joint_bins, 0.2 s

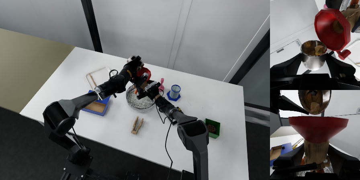R joints 35 128 -78 -31 -52 22, 451 107 183, 56 83 1, 83 -56 0, 64. L joints -27 89 -72 71 28 38, 458 152 318, 94 1 -35, -31 47 -82, 73. Camera -109 -50 928, 55 19 -82, 33 -95 -1

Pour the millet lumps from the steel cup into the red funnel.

128 128 128 128 128 128 133 122 129 130 145 138 121 161
